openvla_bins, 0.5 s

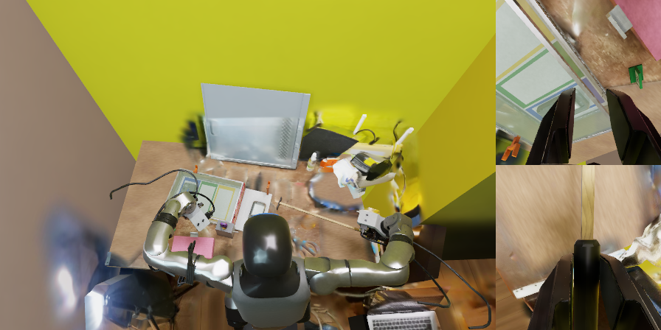R 430 245 1054, -21 41 89, 41 -79 46, 18. L -209 184 1098, -7 41 91, -75 58 -32, 26. Camera 1156, -2 -50 -87

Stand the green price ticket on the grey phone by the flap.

128 128 128 128 128 128 0 109 136 134 128 117 111 79
